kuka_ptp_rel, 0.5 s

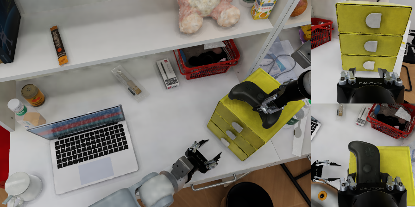R joints 98 57 -156 114 119 -28 -17, 439 -304 274, 28 16 -95, 49 -87 -1, 65. L joints 33 -58 48 -106 -45 19 -11, 390 -183 75, 41 -79 -44, -88 -48 3, 60. Camera 175 73 922, 45 -10 -89, -21 -98 0

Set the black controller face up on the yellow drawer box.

R: PTP_REL {A1 -0.04, A2 0.56, A3 -0.31, A4 0.13, A5 0.29, A6 0.62, A7 -0.23}
R: GRIP(24.1)
L: PTP_REL {A1 0.39, A2 -2.03, A3 1.07, A4 0.99, A5 1.35, A6 1.17, A7 -2.06}
L: GRIP(58.3)
